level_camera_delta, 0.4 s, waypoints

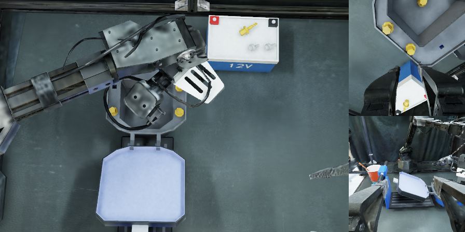R 188 576 -13, -100 -4 3, 3 -1 100, 69. L 20 756 219, 5 100 3, -73 2 68, 28. Camera 883, -1 98 19, 100 1 0

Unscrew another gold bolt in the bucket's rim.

L485518492498535507501
